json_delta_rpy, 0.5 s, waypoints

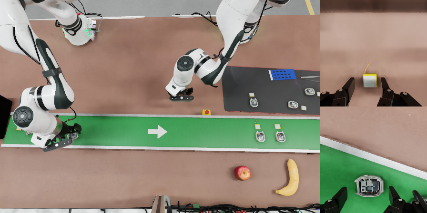R 668 -440 104, -2 0 -100, 33 -95 0, 77. L 427 118 17, -1 1 -100, 0 -100 -1, 50. Camera 859 22 1055, -33 -1 -94, 0 100 -2

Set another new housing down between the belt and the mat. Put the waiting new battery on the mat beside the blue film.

{"right": {"position": {"x": 4.8, "y": 0.0, "z": -9.5}, "rotation": {"roll": 0.4, "pitch": -1.2, "yaw": 0.4}, "grip": 0.86}, "left": {"position": {"x": 2.7, "y": -3.3, "z": -4.9}, "rotation": {"roll": -0.3, "pitch": -0.2, "yaw": 0.1}}}
